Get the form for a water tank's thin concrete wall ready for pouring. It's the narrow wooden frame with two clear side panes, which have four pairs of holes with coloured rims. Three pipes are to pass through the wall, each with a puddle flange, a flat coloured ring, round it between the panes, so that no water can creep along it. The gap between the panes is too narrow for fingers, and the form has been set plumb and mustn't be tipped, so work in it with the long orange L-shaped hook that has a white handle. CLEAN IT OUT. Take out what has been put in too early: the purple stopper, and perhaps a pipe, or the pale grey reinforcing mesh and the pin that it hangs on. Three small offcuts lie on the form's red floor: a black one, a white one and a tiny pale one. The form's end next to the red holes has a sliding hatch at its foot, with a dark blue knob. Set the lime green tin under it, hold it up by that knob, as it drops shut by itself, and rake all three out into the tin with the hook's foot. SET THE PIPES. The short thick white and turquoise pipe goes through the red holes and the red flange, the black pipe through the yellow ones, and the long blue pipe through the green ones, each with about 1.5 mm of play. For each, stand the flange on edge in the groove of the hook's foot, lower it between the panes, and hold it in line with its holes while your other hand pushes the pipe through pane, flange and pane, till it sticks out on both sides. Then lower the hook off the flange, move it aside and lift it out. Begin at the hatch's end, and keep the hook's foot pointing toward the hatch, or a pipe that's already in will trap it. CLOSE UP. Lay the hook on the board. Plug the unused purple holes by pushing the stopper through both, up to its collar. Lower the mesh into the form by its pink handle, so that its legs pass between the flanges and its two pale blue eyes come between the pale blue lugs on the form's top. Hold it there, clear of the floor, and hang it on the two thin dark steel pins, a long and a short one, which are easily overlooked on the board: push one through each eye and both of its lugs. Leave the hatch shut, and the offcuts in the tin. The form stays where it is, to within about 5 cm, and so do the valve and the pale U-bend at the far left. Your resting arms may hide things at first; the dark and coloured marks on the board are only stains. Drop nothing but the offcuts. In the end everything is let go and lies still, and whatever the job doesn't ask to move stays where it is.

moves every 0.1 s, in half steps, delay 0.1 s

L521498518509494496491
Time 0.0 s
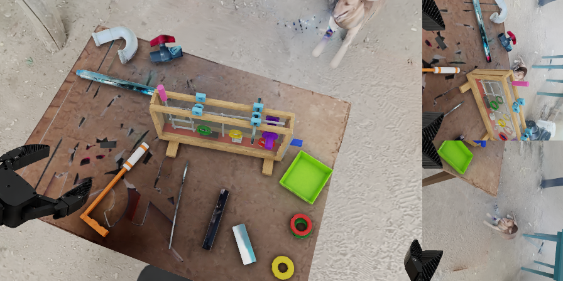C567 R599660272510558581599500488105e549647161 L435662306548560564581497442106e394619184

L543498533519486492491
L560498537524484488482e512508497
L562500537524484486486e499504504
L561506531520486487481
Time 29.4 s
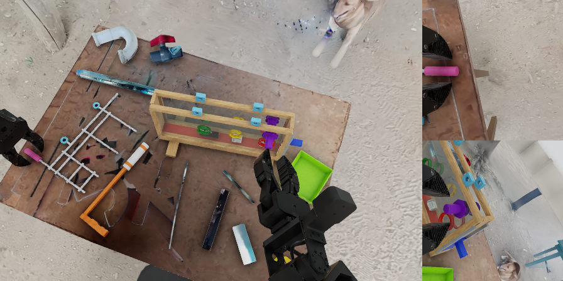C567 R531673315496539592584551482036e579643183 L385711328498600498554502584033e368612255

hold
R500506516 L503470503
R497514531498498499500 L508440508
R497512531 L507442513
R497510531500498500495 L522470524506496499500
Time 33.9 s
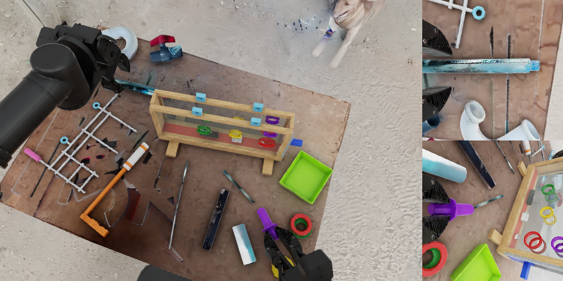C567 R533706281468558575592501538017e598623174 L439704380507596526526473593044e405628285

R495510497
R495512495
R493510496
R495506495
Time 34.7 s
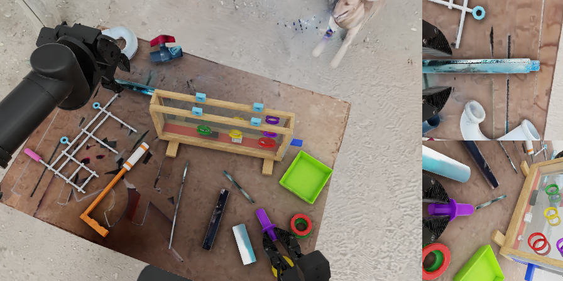C567 R533709281468558575592500539021e597625174 L439704380507596526526473593044e405628285

R497500497500498500506 Le492494500
Le492494500
hold
hold
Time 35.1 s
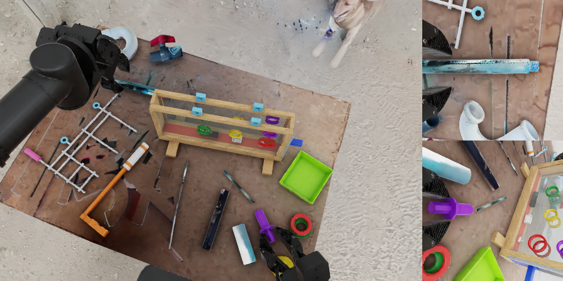C567 R532709281468558575592500539030e597625174 L439704381507596526526473593044e404628285

hold
hold
hold
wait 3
R510484483 L500510502502500500490
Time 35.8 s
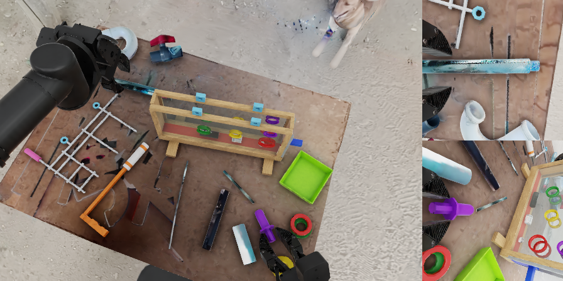C567 R532709280468558575592501539030e598624174 L439704380507596526526473593044e404628285

R520468464498502500500 L501520504502500500490
R526460471497512503500 L500528498498500500492
R525458486497520505500 L500528498
R525460502496526509500 L500526500
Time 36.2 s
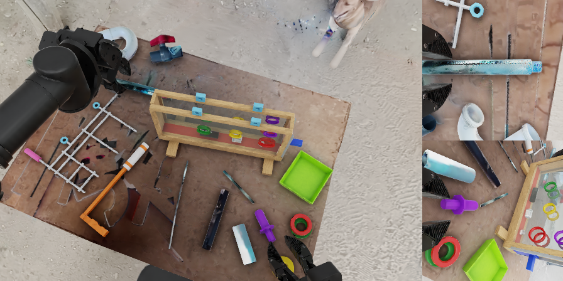C567 R537704275471559575594502534030e601618171 L439707381508596526526473593035e405628286

R527464512494532510500 L500526498
R531472528494534510500 L500516498
R530480534494532510500 L500506500
R533486544494534510500 L500502500500500500466
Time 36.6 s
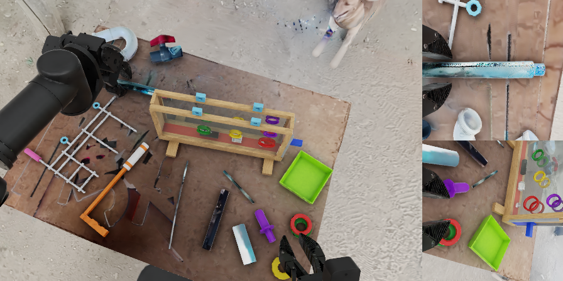C567 R544699277485562577599510512030e601616171 L439711381508596526526473593035e407629286

R533488552494534510500 L501502498500500500466
R534492558496532509500 L500502498500500500474
R538498559496534507500 L500502498500500500479
R541502560494534508500 L500502498500500500479
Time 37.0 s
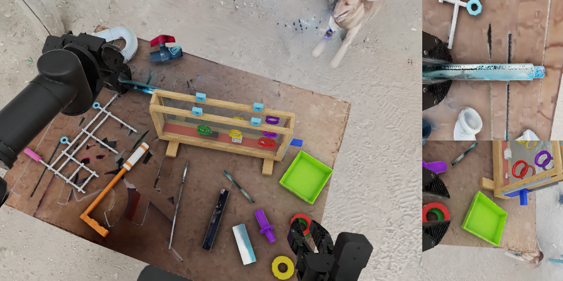C567 R551699286500566575598516487030e598623174 L439711381508596526526472593022e407629286

R537502563494534510500 L500502498500500500479
R539500561496532507500 L495472495500502500490
R533500556496528507500 L492444492500506500490
R526500543497522505500 L492438500502506500490
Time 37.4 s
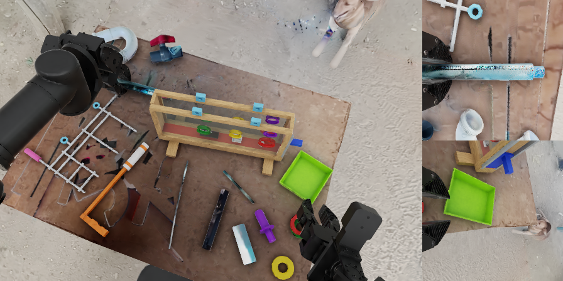C567 R558701296513570570591520464030e593631180 L439708380508596526527473592022e405628285

R529500547497524507500 L489460480502518500490
R533504552496530509500 L484478457500530500490
R532498550497526507500 L475490444500536500490
R522496540497520505500 L479492443500538500490
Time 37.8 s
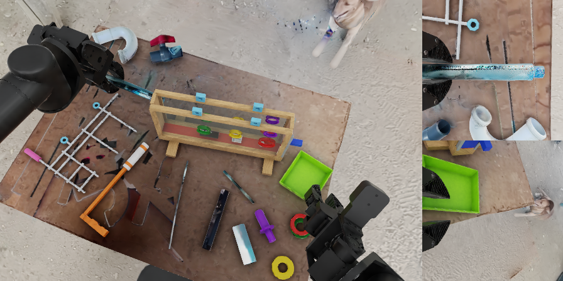C567 R564702304521574564582522447030e588637187 L436700374512596525541472587022e395624281

R514496524499510502500 L476494440500540502490
R503494514 L476494442500540500490
R501496506 L478494439500538500490
R501496504 L478494439500538500490
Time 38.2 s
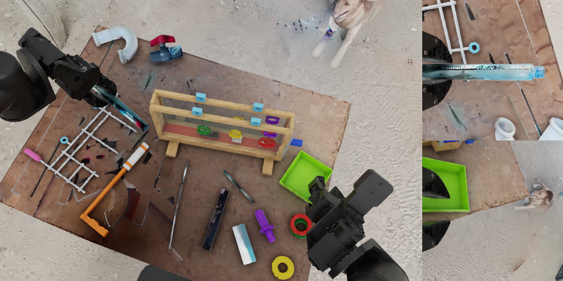C567 R566702308524575562578523442030e586639190 L432699363519596521564472572022e383617276

R501496504 L483494434500538500490
R499496504 L485494434499536502490
R499496504 L492494430499534502490
L495494427500534500490
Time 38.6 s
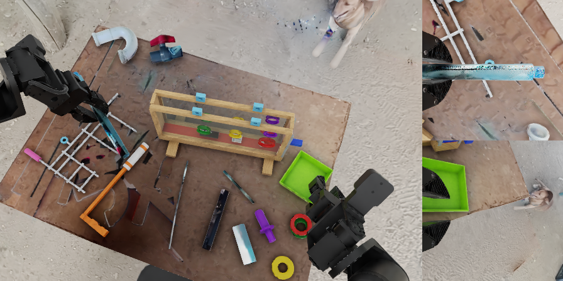C567 R567702308524575562578523442030e586639191 L429698350523596515580472553022e375609273

L499496424500532500490
L503498423499530502490e476454485
L504498446499520502490e485472489
L510498446500516500490
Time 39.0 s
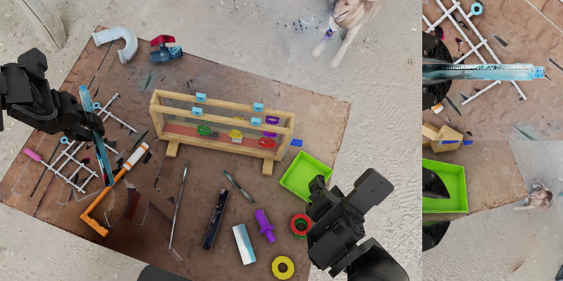C567 R566702308524575562578523442030e586639191 L429697336526596510590473535022e370599270

L515496439500518500490
L514498435498518500490
L518500436500518500490
L523502433500518502490
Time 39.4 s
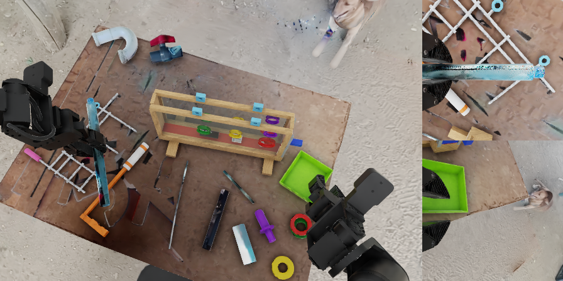C567 R566702308524575562578523442030e586639191 L432696325527596507593472524022e368591270

L527502432498516500490
L535500438498516500490
L542500441500518500490
L544500449500516498490
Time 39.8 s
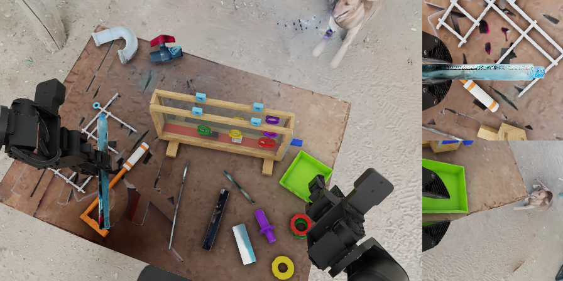C567 R566702308524575562578523442030e586639191 L437697313527596504595473513022e368586270

L547502454500516500490
L556502458500516500490
L559498464500514498490
L562498475501514498490
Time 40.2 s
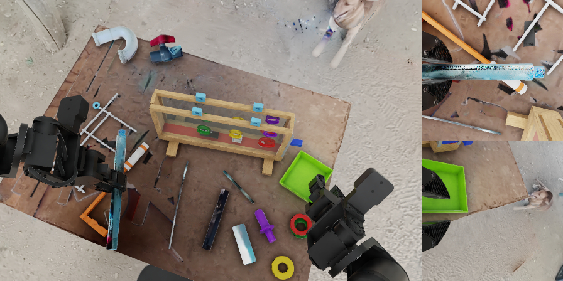C567 R566702308524575562578523442030e586639191 L446698303526597500596474503022e368593269

L569498478501516498490
L570498475499514496490
L569498480501514496490
L572502481501516498490
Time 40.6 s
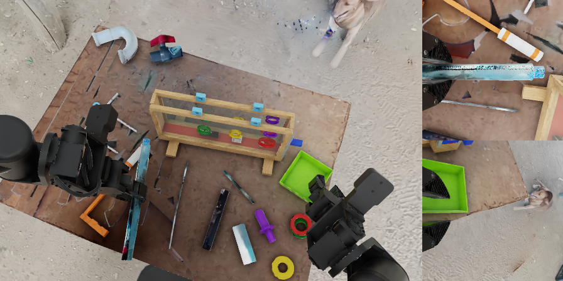C567 R566702308524575562578523442030e586639191 L458698298527596497596473493022e372609267

L572502483500514498490e548578503
L574502485500514498490
L573506487501512498490
L561506488501510498490
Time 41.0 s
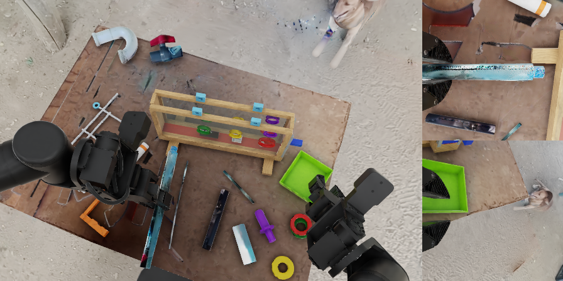C567 R566702308524575562578523442030e586639191 L472699294526596494595473483022e381623267

L548510495500506500490
L541514501
L537516502502504500490
L523510501
